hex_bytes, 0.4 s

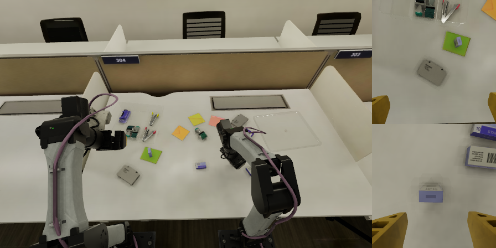R 210 773 404, 28 95 14, 54 -4 -84, 58. L -286 544 354, 2 89 45, 100 -3 2, 90. Camera 858, -1 78 62, 100 2 0

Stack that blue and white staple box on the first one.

7828018AD807B967FF621800800800800800800090
